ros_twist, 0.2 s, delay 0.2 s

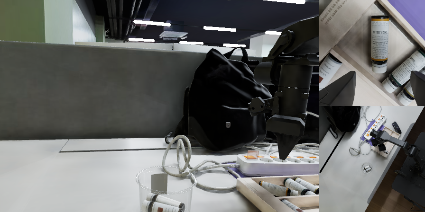R 438 0 115, 5 0 -100, 68 -74 3, 43. Camera 38 377 261, 97 -21 -11, -21 -98 3

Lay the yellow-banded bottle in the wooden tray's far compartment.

finished: true
